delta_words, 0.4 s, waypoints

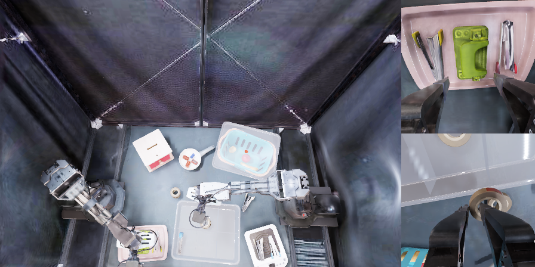R 33 1161 224, 3 100 0, -97 3 26, 12. L -248 1181 55, 0 100 1, -100 0 -5, 61. Camera 1250, 1 90 44, 100 -1 0

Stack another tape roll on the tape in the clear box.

R right 16 up 1 near 85 ccw 9 tipleft 1 close 12 L right 0 tipaway 0 open 1
